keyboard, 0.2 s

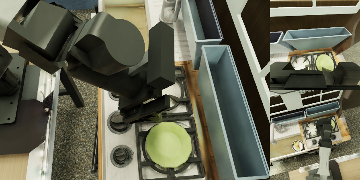R 37 428 182, 78 62 -6, -6 -2 -100, 52. Camera 524, -1 89 46, 100 1 0

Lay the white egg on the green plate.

> a18 r4 w23 i2 e4 j2 x1
